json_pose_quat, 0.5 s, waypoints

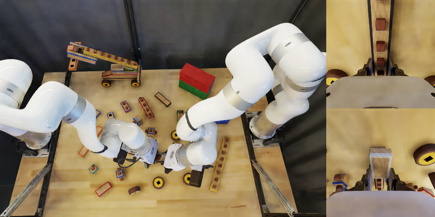R -143 -57 61, 15 48 -87, -95 32 1, 31. L -125 -17 17, -8 -25 -96, 95 -31 0, 31. Camera -350 -63 988, 44 0 -90, -4 -100 -2
{"right": {"position": [-0.143, -0.057, 0.061], "rotation": [0.208, -0.563, 0.784, 0.155], "gripper": 0.031}, "left": {"position": [-0.125, -0.017, 0.017], "rotation": [0.078, 0.802, 0.581, -0.109], "gripper": 0.031}}

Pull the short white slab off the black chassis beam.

{"right": {"position": [-0.143, -0.057, 0.069], "rotation": [0.209, -0.563, 0.784, 0.156], "gripper": 0.020}, "left": {"position": [-0.124, -0.015, 0.018], "rotation": [0.076, 0.803, 0.581, -0.108], "gripper": 0.019}}
